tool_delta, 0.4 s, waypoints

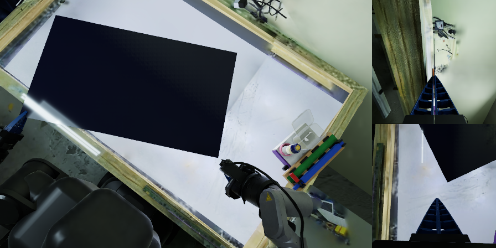R 179 865 -4, -35 90 25, 59 0 80, 0. L -584 907 221, 52 1 85, 0 -100 1, 2. Camera 927, 4 98 20, 100 -4 0

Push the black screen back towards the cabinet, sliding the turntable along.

R500500500500500500500 L496500503500498501520
